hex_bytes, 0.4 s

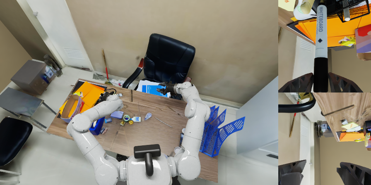R 139 1055 737, -79 45 41, -49 -7 -87, 47. L -333 1071 670, -59 55 59, -71 0 -70, 19. Camera 1284, -2 84 54, 100 2 0

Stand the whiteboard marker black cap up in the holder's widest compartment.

81D71B75B81182883763497980A8F87F9804803FFF
